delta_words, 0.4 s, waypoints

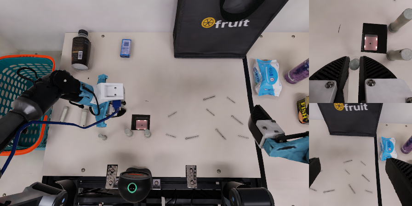R 259 360 90, -1 64 77, 100 -2 3, 96. L -120 614 171, 49 87 2, 4 0 -100, 13. Camera 691, -1 96 29, 100 1 0

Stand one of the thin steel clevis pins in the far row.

R right 0 L right 41 up 8 away 6 tipaway 1 ccw 14 tipright 1 close 13
